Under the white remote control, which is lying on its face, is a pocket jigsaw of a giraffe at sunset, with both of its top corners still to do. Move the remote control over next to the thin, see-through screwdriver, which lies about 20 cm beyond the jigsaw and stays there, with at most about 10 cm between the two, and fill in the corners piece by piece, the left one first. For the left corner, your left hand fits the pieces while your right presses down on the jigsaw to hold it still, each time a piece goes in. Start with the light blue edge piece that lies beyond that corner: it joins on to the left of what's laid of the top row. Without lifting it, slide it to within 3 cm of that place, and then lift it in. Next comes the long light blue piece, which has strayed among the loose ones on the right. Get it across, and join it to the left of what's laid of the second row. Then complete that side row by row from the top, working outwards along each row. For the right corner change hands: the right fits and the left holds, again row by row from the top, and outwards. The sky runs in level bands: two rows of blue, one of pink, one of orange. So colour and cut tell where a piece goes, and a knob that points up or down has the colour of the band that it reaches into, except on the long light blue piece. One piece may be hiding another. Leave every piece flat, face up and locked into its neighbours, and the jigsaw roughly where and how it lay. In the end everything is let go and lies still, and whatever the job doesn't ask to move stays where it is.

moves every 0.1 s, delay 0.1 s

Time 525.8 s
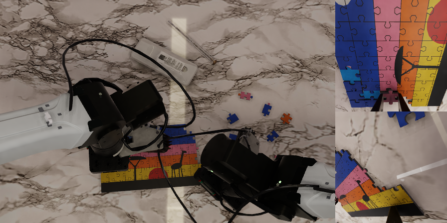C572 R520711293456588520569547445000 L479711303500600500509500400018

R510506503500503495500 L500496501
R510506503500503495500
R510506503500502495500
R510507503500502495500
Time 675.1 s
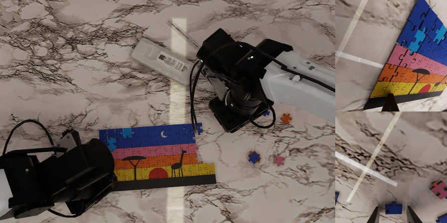C572 R537713321499600500585500553033 L481711291543588519573454551000

L494506498498500503500
L494506498498500503500
L494506498498500503500
L494506498498500503500
L494506498498500503500
L494506498498500503500
R501500500499500500495 L494506498498500503500
R500499500499500500495 L494506498498500503500
R500499499499500500495 L494506498498500503500
R498499498499499500495 L494506498498500503500
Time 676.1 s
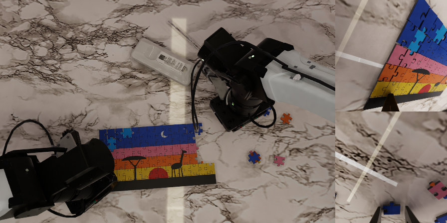C572 R537713322499600500585500552028 L481711291543588519573454551000

R498496498499499500495 L494506498498500503500
R498494498499499500495 L494506498498500503500
R498494498499499500495 L494506498498500503500
R498494498499499500495 L494506498498500503500
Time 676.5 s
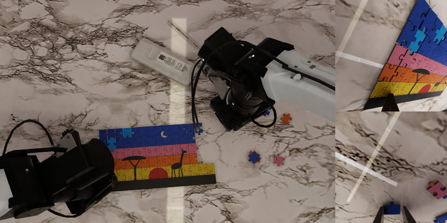C572 R537713322500600500585500552021 L481711291543588519573454551000

R498494498499499500495 L494506498498500503500
R498494498499499500495 L494506498498500503500
R497483499500499500495 L494506498498500503500
R497472499500500501495 L494506498498500503500
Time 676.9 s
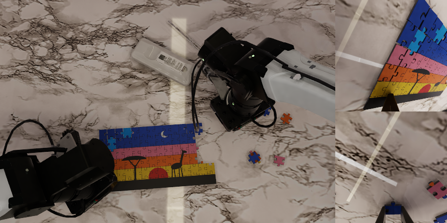C572 R538713321500600499585500553018 L481711291543588519573454551000

R496473501501476501508 L494506498498500503500
R495477502502453502500 L494506498498500503500
R495482502502432502500 L494506498498500503500
R495483503503422503500 L494506498498500503500
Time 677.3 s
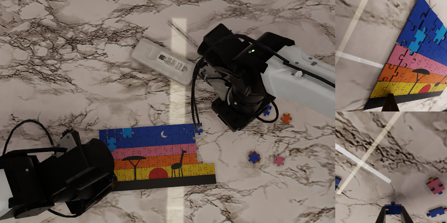C572 R538710320502600497566501575018 L481711291543588519573454551000

R485474504503437504500 L494506498498500503500
R476465503504455504500 L494506498498500503500
R464466498504469504500 L494506498498500503500
R460476490503477503500 L494506498498500503500
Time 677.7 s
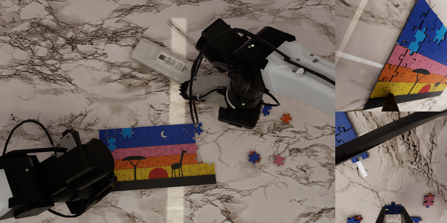C572 R534704322500600500521500598018 L481711291543588519573454551000

R469489484500483500500 L494506498498500503500
R479503485499486499500 L494506498498500503500
R486507489500488500500 L494506498498500503500
R487507492501489501500 L494506498498500503500
